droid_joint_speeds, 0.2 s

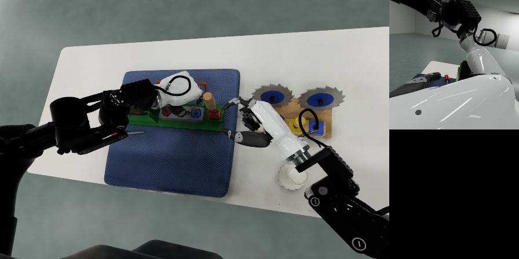R joints 29 -43 25 97 -55 -15 23, 374 -79 252, -5 100 5, 99 4 17, 40, tips -36 116 223, -29 171 204, -40 120 159, -60 125 150, -80 130 142. L joints -71 18 -11 -81 101 -33 14, 436 26 137, -17 -20 -96, 77 -64 -1, 29, tips 36 123 223, 32 168 208, 41 123 159, 61 128 151, 82 135 145. Camera 228 -136 745, 22 23 -95, 14 -97 -20

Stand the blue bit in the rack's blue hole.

[0.00, 0.00, 0.00, 0.00, 0.00, 0.00, 0.00, 0.53, 0.000, 0.000, 0.000, 0.000, 0.000, 0.000, 0.000, 0.000, 0.000, 0.000, 0.000, 0.000, 0.000, 0.000, 0.000, 0.03, -0.03, 0.02, 0.01, 0.02, 0.04, 0.02, 0.64, 0.000, 0.000, 0.000, 0.000, 0.000, 0.000, 0.000, 0.000, 0.000, 0.000, 0.000, 0.000, 0.000, 0.000, 0.000]
